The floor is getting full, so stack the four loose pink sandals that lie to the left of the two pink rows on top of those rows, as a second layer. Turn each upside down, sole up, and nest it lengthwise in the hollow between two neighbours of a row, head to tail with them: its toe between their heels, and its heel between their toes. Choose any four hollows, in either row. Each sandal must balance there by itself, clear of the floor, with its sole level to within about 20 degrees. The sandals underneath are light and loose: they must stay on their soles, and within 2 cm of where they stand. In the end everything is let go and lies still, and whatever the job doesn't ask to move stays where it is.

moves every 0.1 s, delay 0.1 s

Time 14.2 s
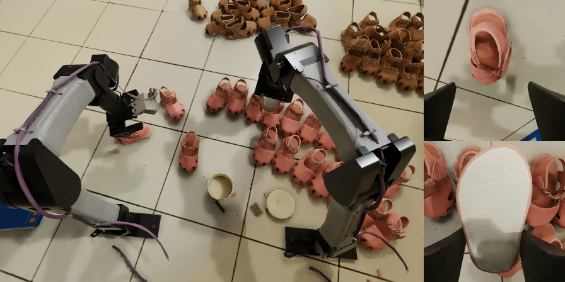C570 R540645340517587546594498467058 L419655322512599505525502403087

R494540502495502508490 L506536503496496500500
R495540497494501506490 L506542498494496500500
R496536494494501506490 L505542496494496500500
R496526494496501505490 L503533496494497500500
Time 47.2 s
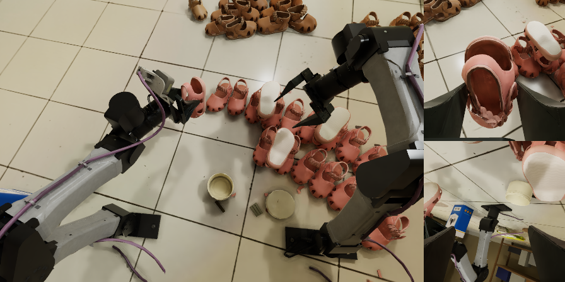C570 R541629316444583498554534423086 L478623330570508571571495430056

R428471499481506543500 L541482443532537499490
R431472497479506542500 L540487445531535500490
R446472497480505535500 L532498455523529502490
R460470494481504528500 L523504463517523503490
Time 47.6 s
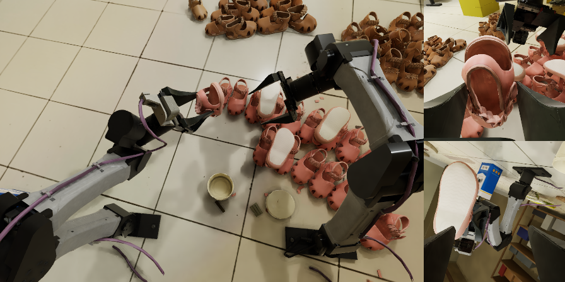C570 R522625318420560494538542418086 L489613319587483546549518415056

R477472495486503519500 L513505473510515503490
R488477495490502513500 L508505479506510503490
R493479495494501509500 L504504484505506502490
R494481495497500507500 L503503487504505502490
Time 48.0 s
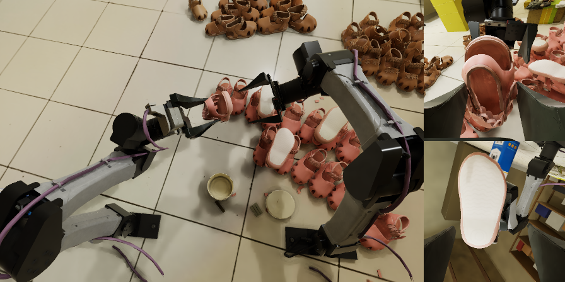C570 R514623318410543490527536411086 L494613313593480529534529411056

R494482494498499506500 L502503488504504502490
R495483494499499506500 L502503488503504501490
R495483494499499506500 L502503489503504501490
R495483494499499505500 L502503489503504501490
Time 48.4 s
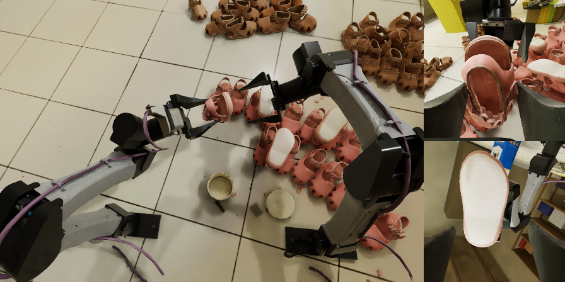C570 R514622318410541490526535410086 L494613312594480528533530411056

R495483494499499505500 L502503489503503501490
R495483494499499505500 L502503489503503501490
R495483495500499505500 L502503489503503501490
R495483495500499505500 L502503489503503501490
R495483494499499505500 L502503489503503501490
R495483494499499505500 L501503489503504501490
R495483494499499505500 L501503489503503501490
R495483495500499505500 L501503490503503501490
R495484495500499505500 L501503490503503501490
R495485495500499505500 L501503490503503501490
R496485495500499504500 L501503490503503501490
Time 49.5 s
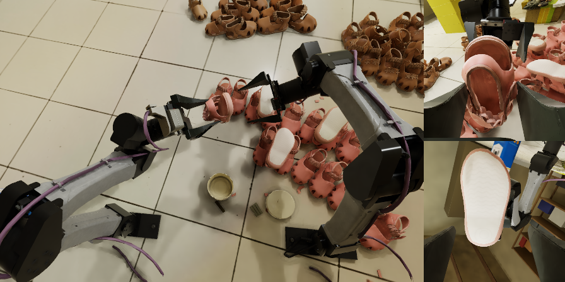C570 R513622318409540490525535410086 L495613312594480528533530410056

R496486495500499504500 L501503490503503501490
R496486496500499504500 L501503490503503501490
R496486496500499504500 L501503490503503501490
R496487496501499503500 L501502491502503501490
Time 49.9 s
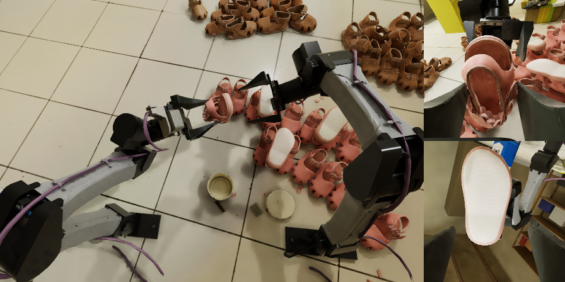C570 R513621318409540490525535410086 L495614312594480528533530410056

R496487496501499503500 L501500493
R496487496501499503500 L500498495
R497487496501499503500 L500498496
R497487496501499503500 L500497497
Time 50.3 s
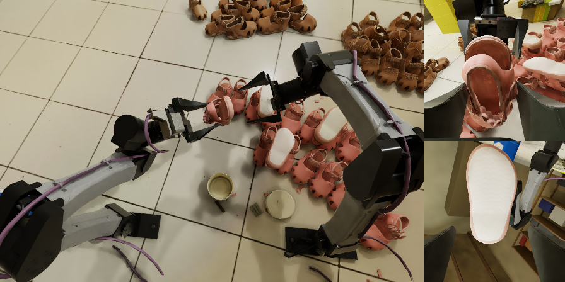C570 R513621318409540490525535410086 L495615311595481526531531410056

R497487496501500503500 L500497497
R496487497501500503500 L500497497
R497487496500499503500 L500497497
R497487495501499503500 L500497497
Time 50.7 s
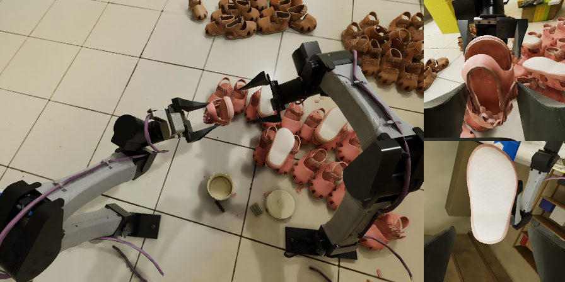C570 R513621318409540490525534409086 L495615310595481525530531410056

R497487496501499503500 L500497497
R497487496502499503500 L499497497
R497487496502499503500 L499497498
R497487496502499503500 L499497498
R497487496501499503500 L499497499
R497487496501499503500 L499497499
R492487496502499502500 L499495498502500499490
R488486495502499501500 L499493498503499499490
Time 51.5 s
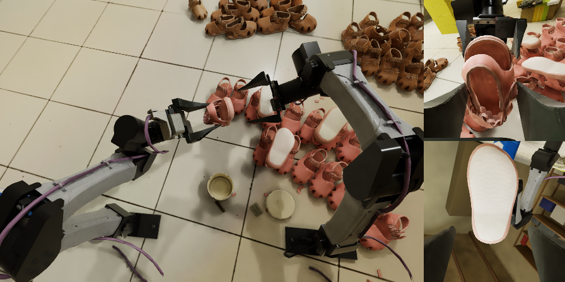C570 R513621318409539489525533409086 L495615310595481525530531410056

R480488493500499499500 L499494498
R475490492498500498500 L499495498
R473491490497501497500 L499497499
R474493489496502497500 L499497500
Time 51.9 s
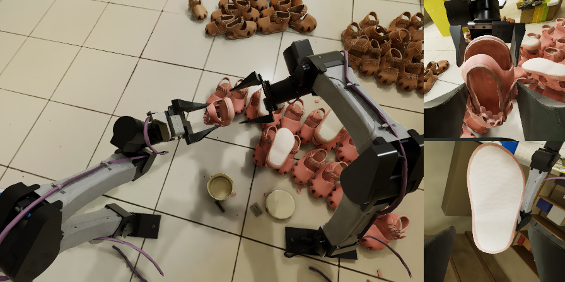C570 R506620316409540488527535410086 L495614309595480524530533410056

R481494491496503498500 L499496500
R487495493496503498500 L499496500
R494495496496503498460 L499497500
R497495497497502499460 L499497500
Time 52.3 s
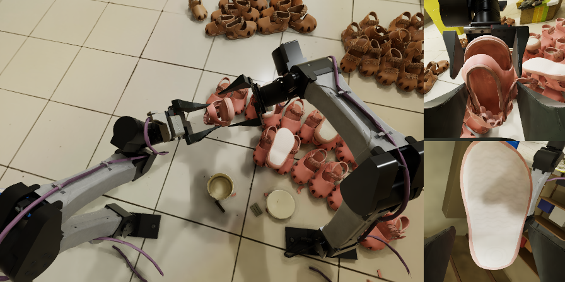C570 R500619314410541488527534410086 L495614309595480524530533410056

R499495498499501499460 L499497500
R499494498499501500460 L500498497
R499494498500501500460 L500498497
R499495498500501500460 L500498497
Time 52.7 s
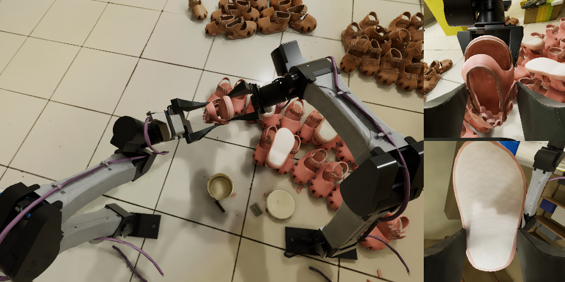C570 R500620314410541488527531409054 L495614310594480526532533411056

R499494498500501500460 L500498497
R499495498 L500498497500502499532
R500495498 L500498498500502499532
R500496498 L500499498499501500526
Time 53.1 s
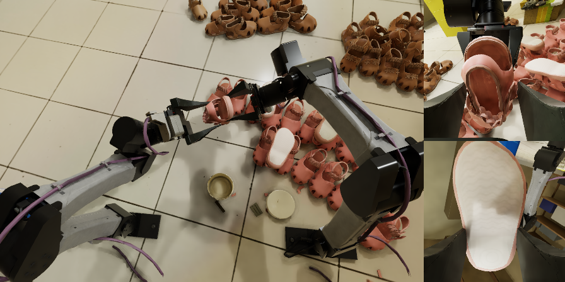C570 R500619314410541488527532409054 L495613310594480526532534411060

R500495498 L500502502
R500494498 L500502503
R500493498 L500504504
R499493498 L500504505497499500500
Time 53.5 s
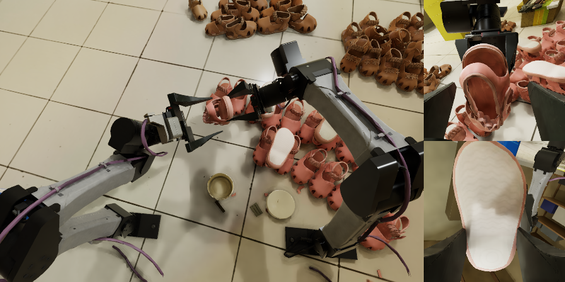C570 R500620314410542488526531409054 L495612308595479523530535411086

R502491499 L490505503496498500500
R505490500503499501490 L481506502495497499500
R512488501504500500490 L466510500493496501500
R518486504507500499490 L456514500491494502500
R532490497511499493490 L450511506487487506500
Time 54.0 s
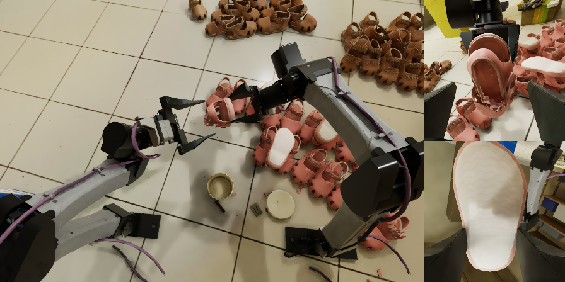C570 R501620312411543486527527408054 L488613307594479526531533411086

R543495488514498486490 L448507512483481509500
R556503475518496477490 L446501517482476512500
R565505467523494471490 L445498521482473514500
R572508463524492467490 L444493526484471516500
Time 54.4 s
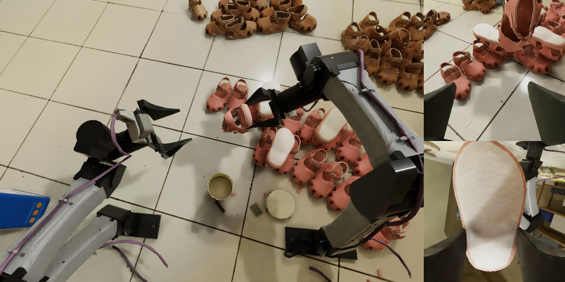C570 R515621307419558487532524408054 L471621307590503544544511411086

R575516462522492464490 L442491529485470518500
R576522463519493462490 L440495530483470519500
R577523463517494460490 L439499531482470521500
R578521463517494459490 L437503532480470521500
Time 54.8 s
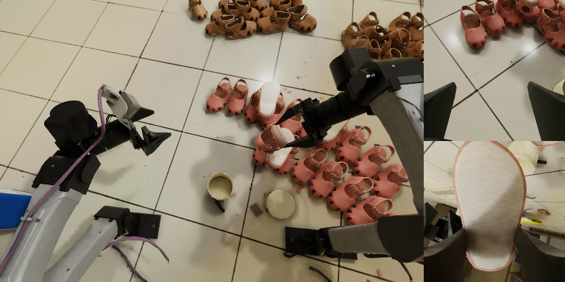C570 R534623296440580497543529414054 L457622310574531559563497423086

R580520464516495459490 L436505530478470522500
R581520463515495458490 L436505528478471522500
R582520463514496458490 L437505526479472522500
R582519464513496458490 L447504523484477518500
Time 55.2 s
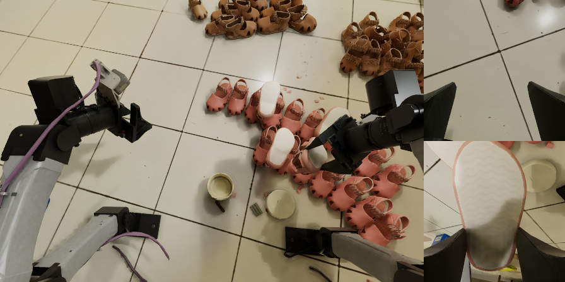C570 R559629281478597513557524421054 L438625316545565561585491447086

R583517463512496457490 L457504518488482515500
R574522467509496461490 L471502513493488510500
R564527470507497465490 L480500509497492507500
R544529479502497475490 L486500507498494505500
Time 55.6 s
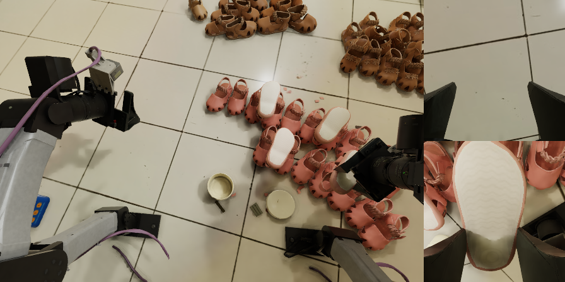C570 R579635272510595530564517425054 L429626319528577557592496460086

R528527485498498484490 L489499506498495503500
R517516493497498490490 L490499506498495503500
R511508495497499494490 L491499506498496502500
R509501498499500495490 L491500506498496502500
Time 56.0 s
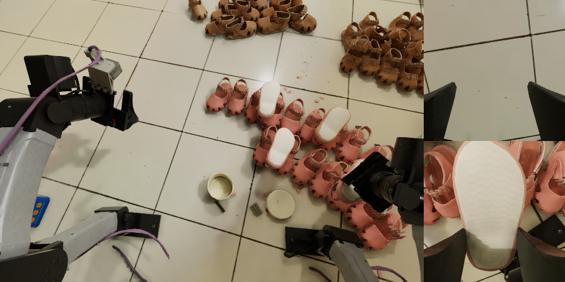C570 R588644267526591533568507427054 L428626320525578558592498462086

R508500499499501496490 L492500506498496502500
R507500499499501496490 L492500506498496502500
R507500499499501496490 L492500506498496502500
R507500499500501496490 L492500506498496502500
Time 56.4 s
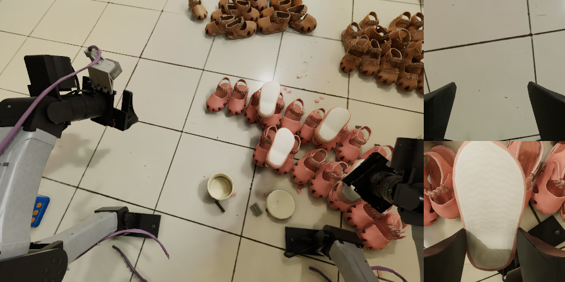C570 R588644267527591533569506428054 L428626320525578558592499462086

R506500499500501497490 L492500505498496501500
R506500499500501497490 L493501504499497501500
R506501500499501497490 L494500503499497501500
R506501499499501497490 L494500503
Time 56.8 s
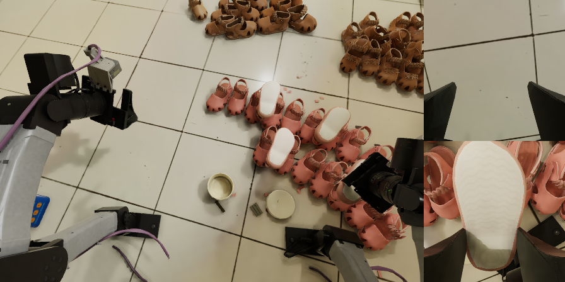C570 R588644267527590533569506428054 L427626320524578557593499463086

R506501499499501497490 L494500503
R506501499499501497490 L495500503
R506501499499501497490 L495500503
R506501500499501497490 L495500503
R506500500 L495500503
R504500499 L495500503
R503500500 L495500503
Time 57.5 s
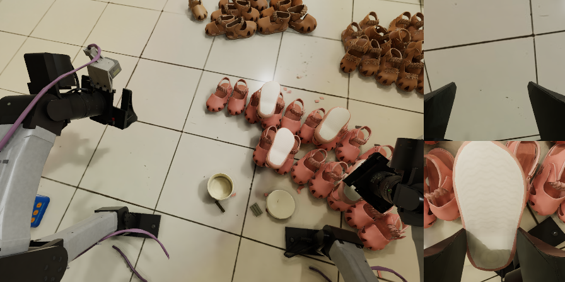C570 R589644267529590533568505427054 L427626321523579557593499463086

R503501500 L496501502
R503501500 L498500501
R502501500
R502501500
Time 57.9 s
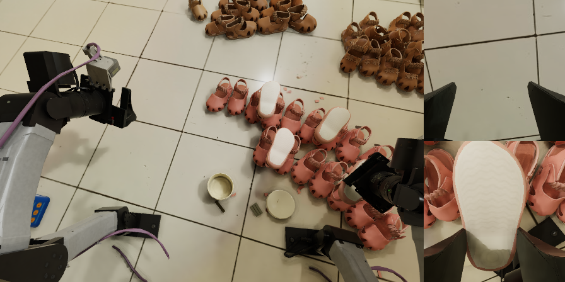C570 R589644267529590533568504427054 L426626321522579557594499465086

R502500500
R502500500
R502500500
R502500500
R502500500
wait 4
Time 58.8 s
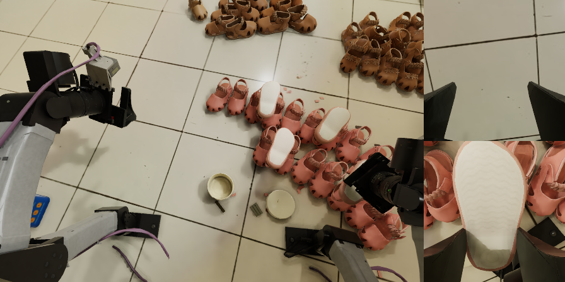C570 R590644267530590532568504427054 L426626321522579557594499465086

hold
R501504501501500499490
R501509501502500499490
R501517499
R501520497500501500490
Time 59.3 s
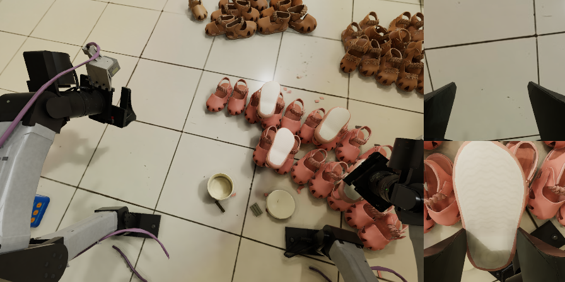C570 R590646267531589533568504427054 L426626321522579557594499465086

R501521497
R500521497500502500490
R500517497
R500514498
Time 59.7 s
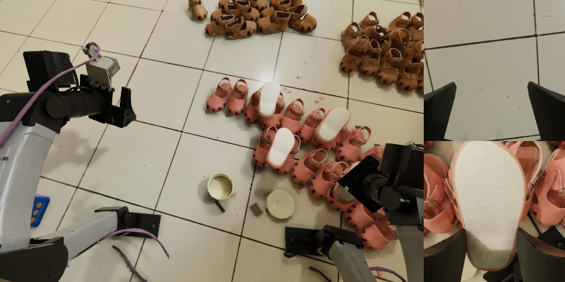C570 R591652267531589533568504426054 L426626321522579557594499465086

R499509499
R499507498
R499505498
R499504498
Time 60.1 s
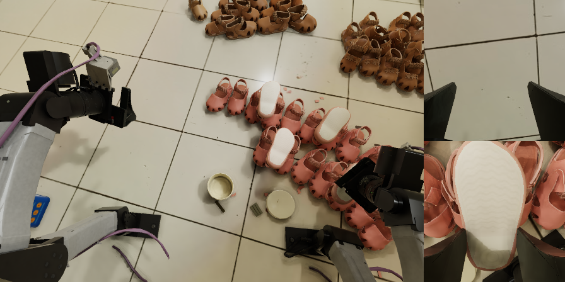C570 R591655267532589533567504426054 L426626321522579557594499465086

R499504498499501501535
R499503498499501501535
R499503498499501501528
R499503498
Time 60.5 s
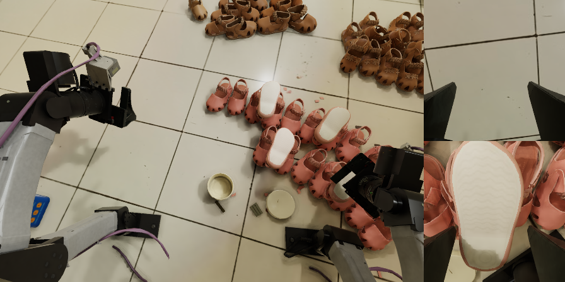C570 R591655267532589533567504426086 L426626321522579557594499465086

R499502498
R499502498
R499503498
R499503498
R498503498
R498503498
R498503498
R499493499
R499484500500501501500
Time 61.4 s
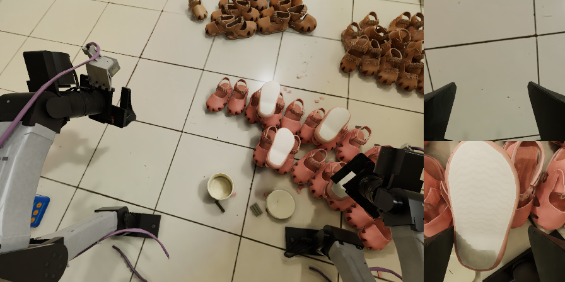C570 R591655267532589533567504426086 L426626321522579557594499465086

R499467502
R501452507503501500500
R497445513506498498500
R494443516508495497500
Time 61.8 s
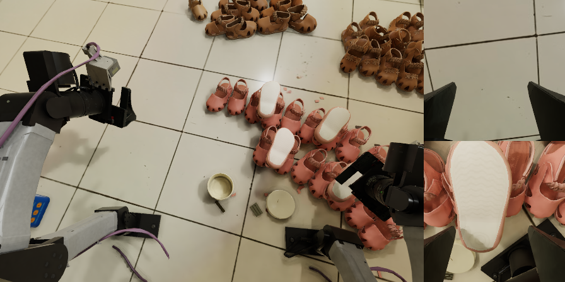C570 R591649265531590530567502426086 L426626321522579557594499465086

R486442525512489495500
R481442533515486493500
R477442539516482491500
R476442540517481490500
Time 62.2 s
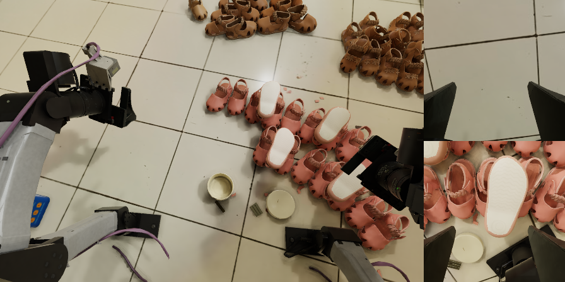C570 R586629274531584545578505438086 L426626321522579557594499465086

R478444539517481489500
R479445538516481489500
R485456528512485490500
R490466520509489492500
